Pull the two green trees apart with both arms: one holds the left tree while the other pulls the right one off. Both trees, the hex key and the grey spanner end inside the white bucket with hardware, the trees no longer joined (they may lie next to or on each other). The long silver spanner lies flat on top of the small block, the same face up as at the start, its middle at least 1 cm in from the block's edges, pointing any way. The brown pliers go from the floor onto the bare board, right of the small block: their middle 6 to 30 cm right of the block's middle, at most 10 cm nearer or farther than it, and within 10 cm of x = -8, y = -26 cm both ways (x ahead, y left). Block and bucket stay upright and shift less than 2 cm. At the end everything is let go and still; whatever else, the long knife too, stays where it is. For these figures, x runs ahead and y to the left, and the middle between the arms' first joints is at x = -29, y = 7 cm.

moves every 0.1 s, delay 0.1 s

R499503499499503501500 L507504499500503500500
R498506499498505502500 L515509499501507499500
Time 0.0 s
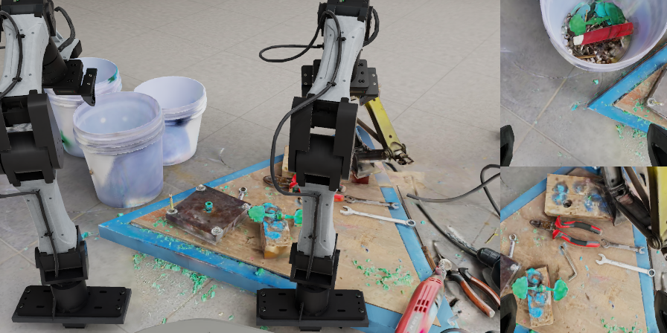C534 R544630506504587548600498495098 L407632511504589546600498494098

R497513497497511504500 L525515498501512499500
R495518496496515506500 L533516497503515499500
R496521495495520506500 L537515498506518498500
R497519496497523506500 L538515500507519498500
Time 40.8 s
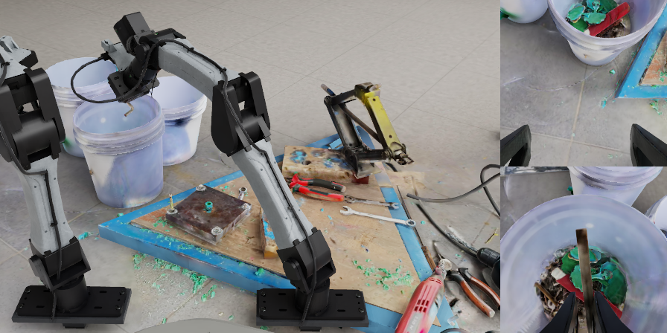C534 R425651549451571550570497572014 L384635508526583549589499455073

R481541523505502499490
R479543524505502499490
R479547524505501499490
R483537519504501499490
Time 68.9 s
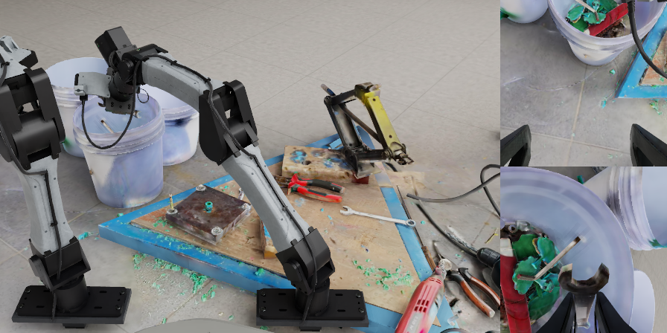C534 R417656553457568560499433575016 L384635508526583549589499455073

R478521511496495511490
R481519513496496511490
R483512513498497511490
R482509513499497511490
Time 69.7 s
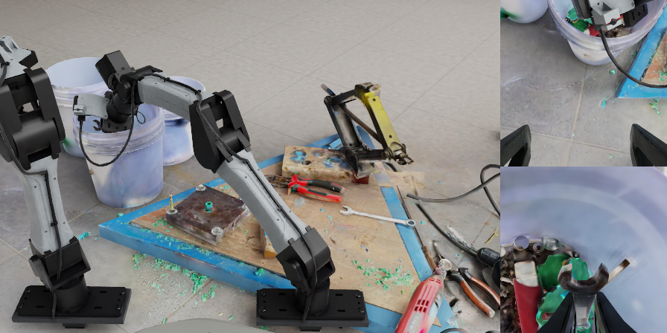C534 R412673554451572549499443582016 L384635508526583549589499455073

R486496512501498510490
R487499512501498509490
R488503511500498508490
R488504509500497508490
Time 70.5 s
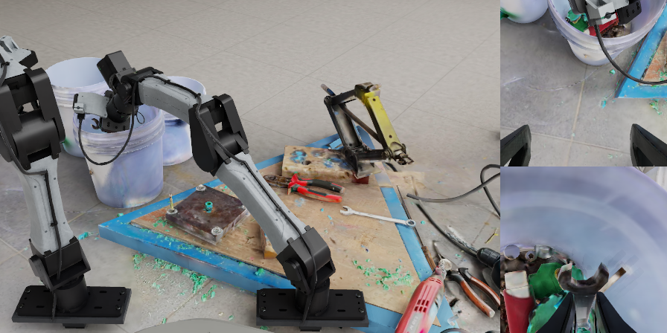C534 R410673557448570549501443582016 L384635508526583549589499455073

R490505505500497506490
R490505505500497506490
R490505505500498506490
R491505503500498505490
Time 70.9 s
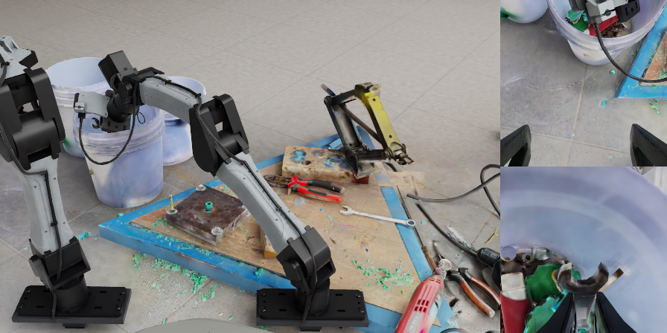C534 R410673558446569549502443582016 L384635508526583549589499455073

R493503500499498503490
R494502496
R494502494
R495502494
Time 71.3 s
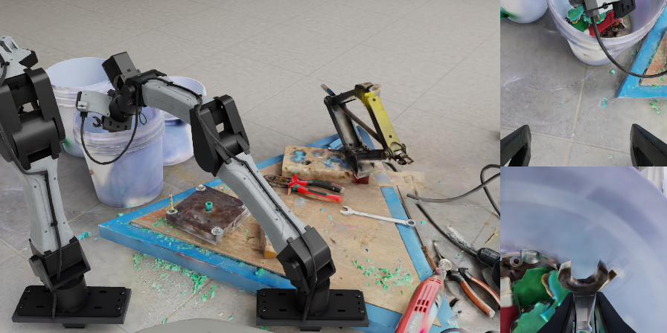C534 R410673560444567550504442582016 L384635508526583549589499455073

R495502494
R495502494
R495502495
R496501495
R496502495
R496502494
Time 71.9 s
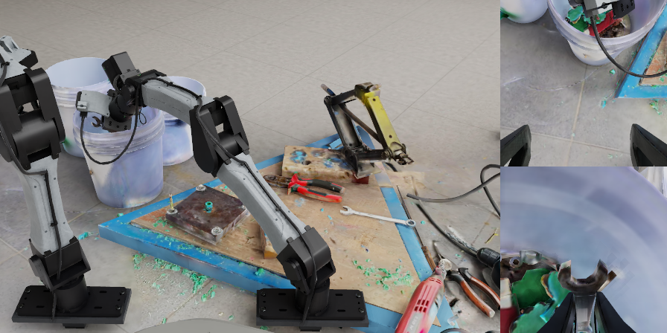C534 R409673560444567549504442582016 L384635508526583549589499455073

R497502495
R497502495
R497502495
R497502495
R498502496
R498502496
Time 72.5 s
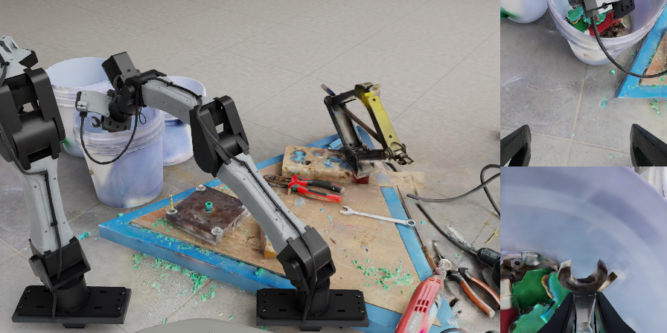C534 R409673560443567549503443582016 L384635508526583549589499455073

R499502497
R502501501
R506500504
R509500507501503498490
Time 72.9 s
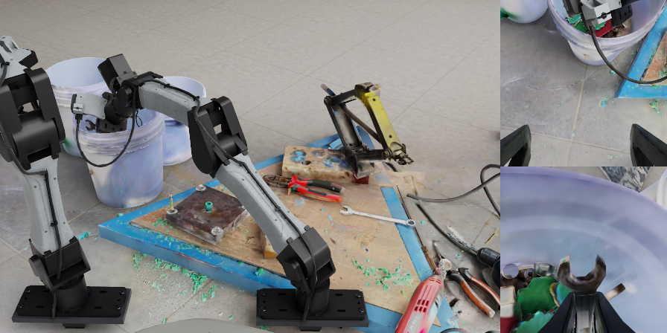C534 R406674557441566546502444583015 L384635508526583549589499455073

R509500508501503498490
R509500508501503498490
R509499507501503498514
R509500507501503498514
R508499507501503498512
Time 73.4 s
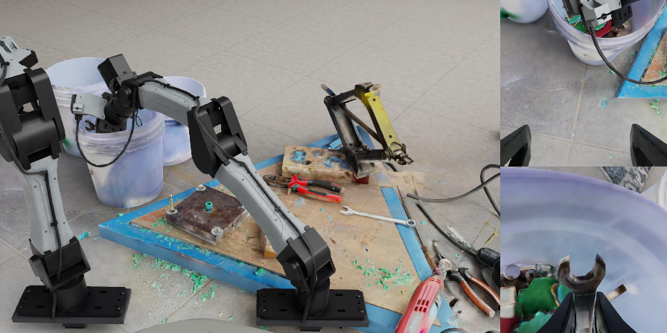C534 R406674557441567545501445583022 L384635508526583549589499455073

R507496508502503499500
R506493509503503500500
R504490508504503501500
R506479505506503500500
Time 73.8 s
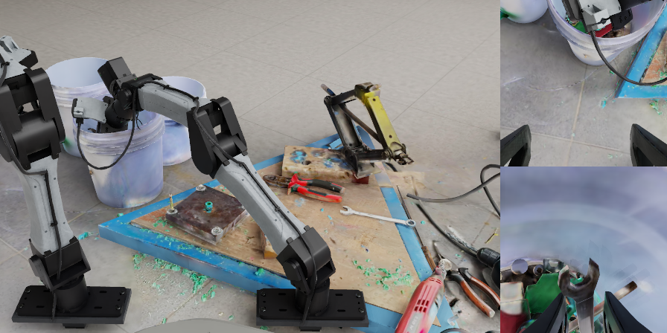C534 R407677556442569544500446584028 L384635508526583549589499455073

R509470502507503499500
R514450497511505498500
R520434493513506496500
R523417491516506496500
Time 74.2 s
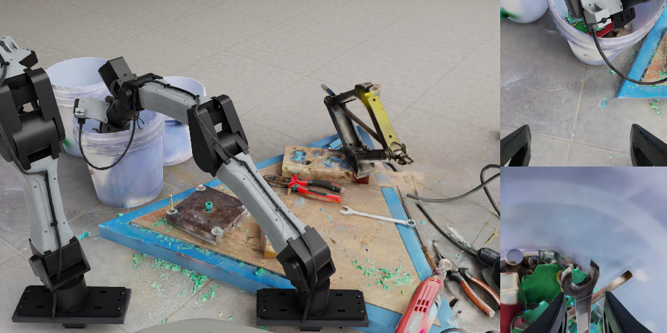C534 R410676557447570548501444583028 L384635508526583549589499455073

R515426492514503499500
R515430488513503497500
R520443487511503495500
R527447485511504494500
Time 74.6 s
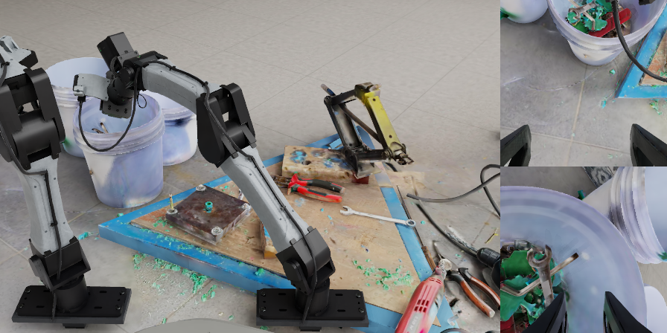C534 R414658556450565558504435576028 L384635508526583549589499455073

R535448484510504496500
R542450484510503498500
R544459487509502501500
R543469491508502503500
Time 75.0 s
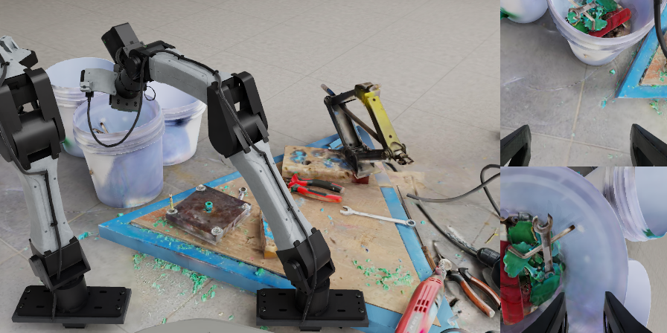C534 R424650549458566562501432573028 L384635508526583549589499455073

R543478496507502504500
R542482498507501505500
R540482496506500506500
R538481494506499507500
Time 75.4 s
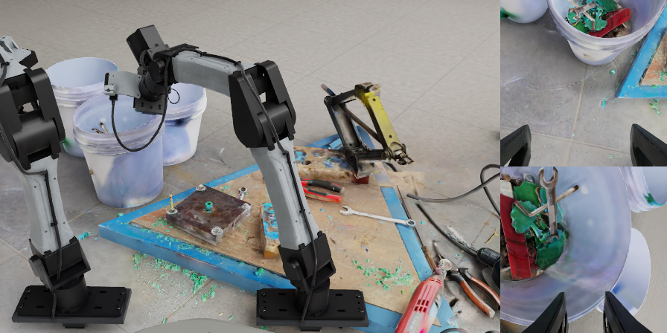C534 R439651546462567564502432573028 L384635508526583549589499455073

R536479492506499507500
R536481491505499505500
R536485490503499503500
R536488490502499502500
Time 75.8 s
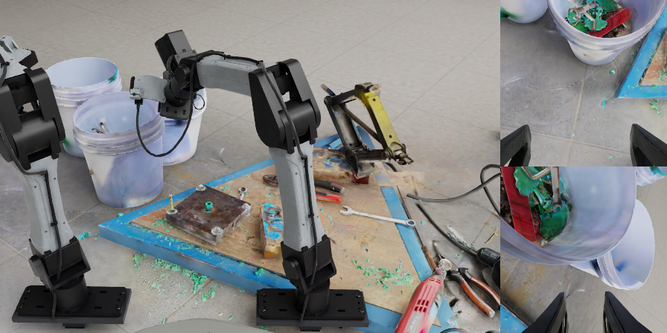C534 R453652544463566565506432573028 L384635508526583549589499455073

R537493489500500500500
R537496488499501499500
R538499486497501497500
R539504483494502495500
